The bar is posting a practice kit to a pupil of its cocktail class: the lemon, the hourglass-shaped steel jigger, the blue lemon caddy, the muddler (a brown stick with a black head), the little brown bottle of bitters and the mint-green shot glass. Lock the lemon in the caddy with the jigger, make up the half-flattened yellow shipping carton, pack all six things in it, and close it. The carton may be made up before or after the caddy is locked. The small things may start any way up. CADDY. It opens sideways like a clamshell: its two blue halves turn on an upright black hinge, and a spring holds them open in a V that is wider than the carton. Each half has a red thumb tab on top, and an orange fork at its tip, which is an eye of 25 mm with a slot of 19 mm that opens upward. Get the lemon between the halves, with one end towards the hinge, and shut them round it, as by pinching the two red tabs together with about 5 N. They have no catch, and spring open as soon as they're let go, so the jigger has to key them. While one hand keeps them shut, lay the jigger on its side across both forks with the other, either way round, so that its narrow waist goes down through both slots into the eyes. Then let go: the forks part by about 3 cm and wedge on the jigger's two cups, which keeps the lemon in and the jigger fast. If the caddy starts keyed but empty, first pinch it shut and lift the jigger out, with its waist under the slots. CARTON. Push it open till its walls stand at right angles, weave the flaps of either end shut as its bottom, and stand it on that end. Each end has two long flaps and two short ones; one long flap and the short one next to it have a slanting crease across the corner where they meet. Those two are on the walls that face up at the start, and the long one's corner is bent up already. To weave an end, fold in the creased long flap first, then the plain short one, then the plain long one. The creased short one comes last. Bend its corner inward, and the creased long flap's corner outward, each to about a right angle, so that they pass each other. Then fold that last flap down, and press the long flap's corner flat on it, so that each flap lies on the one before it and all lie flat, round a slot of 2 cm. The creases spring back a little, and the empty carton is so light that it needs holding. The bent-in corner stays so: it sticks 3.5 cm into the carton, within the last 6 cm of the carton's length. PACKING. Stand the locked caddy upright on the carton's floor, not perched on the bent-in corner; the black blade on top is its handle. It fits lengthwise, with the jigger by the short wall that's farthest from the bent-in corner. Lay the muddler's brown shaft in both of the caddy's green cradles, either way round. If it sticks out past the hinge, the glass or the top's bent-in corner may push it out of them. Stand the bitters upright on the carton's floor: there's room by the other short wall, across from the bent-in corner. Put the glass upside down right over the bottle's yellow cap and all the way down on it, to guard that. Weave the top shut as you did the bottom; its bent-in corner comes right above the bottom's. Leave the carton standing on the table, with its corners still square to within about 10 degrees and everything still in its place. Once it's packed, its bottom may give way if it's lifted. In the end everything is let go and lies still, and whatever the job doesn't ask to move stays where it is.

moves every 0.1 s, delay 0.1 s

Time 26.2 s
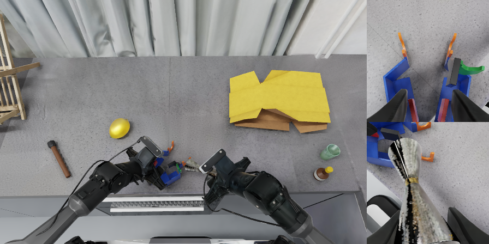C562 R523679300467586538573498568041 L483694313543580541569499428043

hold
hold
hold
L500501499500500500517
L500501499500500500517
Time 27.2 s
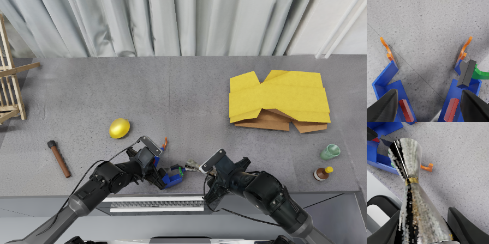C562 R523679300467586539574498568041 L483694313543580541570499428059

L500501498
L499501498
L500501498
L500501498
L499501498
L499501498
L500501498
L500501498
L499501498
L499501498
L500501498
L500501498
L499501498
L499501498
L500501498
L500501498
L499501498
L499501498
L500501498
L500501498
L499501498
L499501498
L500501498
L500501498
L499506499
L499509499499500502500
L499511499
L499514498498500503500
L499517497497501504500
L498519497497501504500
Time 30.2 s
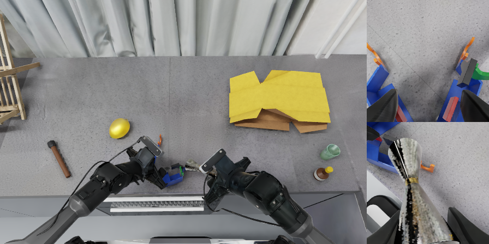C562 R523679300467586539574498568041 L483695314543579543570500429059

L498518497497501504500
L498516496496501504500
L497515495496500504500
L496515495496500504500
L496515495496500504500
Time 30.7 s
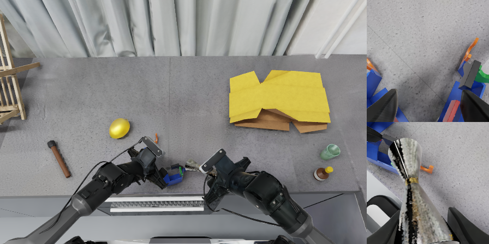C562 R523679300467586539574498568041 L484695314543579543570501428059

L497514495496500504500
L497514495495500504500
L497514495495500503500
L496514495495500503500
L496514495495500503500
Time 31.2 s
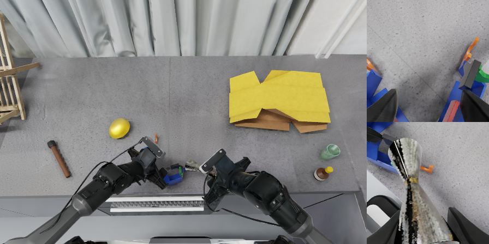C562 R523679300467586539574498568041 L484696314543579543569502428059

L496514495495500503500
L497514495495500503500
L497514495495500503500
L496514495495500503500
L496514495495500503500
L496514495495500503500
L496514495495500503500
L497514495495500503500
L497513495495499503500
L497513495495499502500
